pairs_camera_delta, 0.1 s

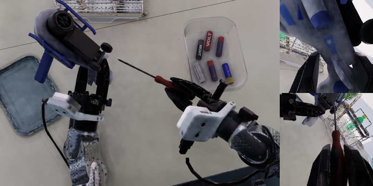R 59 -11 577, -74 -54 40, 38 -82 -42, 18. L -86 -58 640, 16 -99 -6, 81 17 -56, 40. Camera 700, 0 -33 -94

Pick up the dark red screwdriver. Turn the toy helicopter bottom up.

R: position x=-4 y=-1 z=-2 rotation rx=-10.7 ry=-5.8 rz=+0.9 grip=-18 | L: position x=+13 y=+3 z=+1 rotation rx=-0.4 ry=+4.8 rz=-0.7 grip=-40
